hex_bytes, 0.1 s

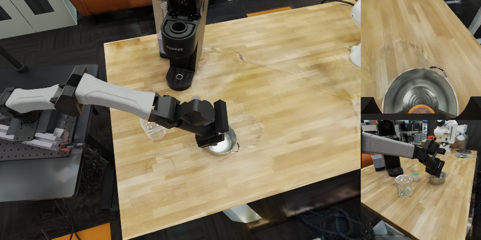R 117 613 238, 79 62 -1, -2 0 -100, 46. Camera 664, 0 89 45, 100 1 0

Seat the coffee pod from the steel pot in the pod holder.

8A680478B7FE8437FE764
